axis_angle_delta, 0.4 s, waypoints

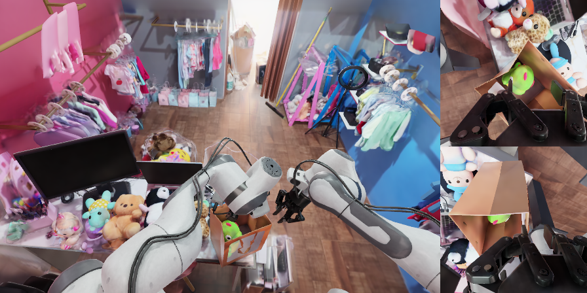R 343 -135 359, -18 42 -89, -91 -42 -1, 32. L 356 51 366, 13 28 -95, 96 -27 5, 62. Camera -89 80 1163, 70 4 -71, 8 -100 2

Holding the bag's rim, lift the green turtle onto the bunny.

right position: -0.1 0.7 0.2; rotation: 0.27 0.36 0.89 3.0; gripper: 3.2
left position: 0.7 -1.4 0.5; rotation: 0.48 0.77 -0.43 2.2; gripper: 6.3
